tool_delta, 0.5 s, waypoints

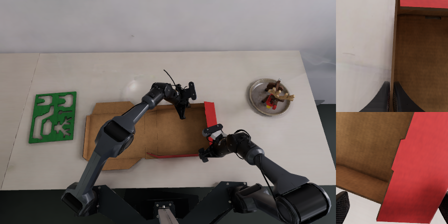R 187 899 177, -19 98 4, 92 16 37, 100. L 95 919 399, 53 85 7, 10 2 -99, 3. Camera 956, 0 93 37, 100 0 0

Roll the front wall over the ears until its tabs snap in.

R502504478544516506499 L508510507495500491497
